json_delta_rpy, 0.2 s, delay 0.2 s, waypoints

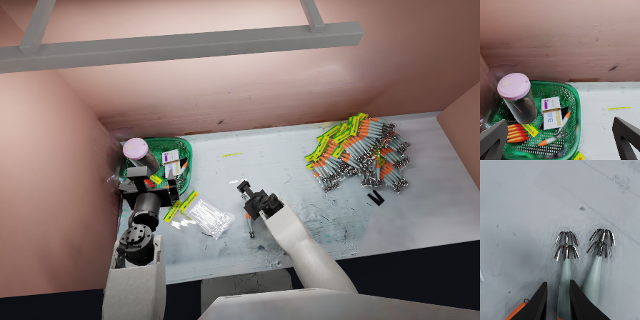R 431 -24 28, 34 27 -90, 63 -77 1, 19. L 436 258 370, 92 4 -39, 4 -100 -2, 90. Base. Head -6 66. Camera 167 52 977, 44 -5 -90, -8 -100 1

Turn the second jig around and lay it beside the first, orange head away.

{"right": {"position": {"x": -2.5, "y": -4.5, "z": -6.9}, "rotation": {"roll": -1.1, "pitch": 0.5, "yaw": -0.6}, "grip": 0.15}, "left": {"position": {"x": 0.0, "y": 0.0, "z": -0.4}}}
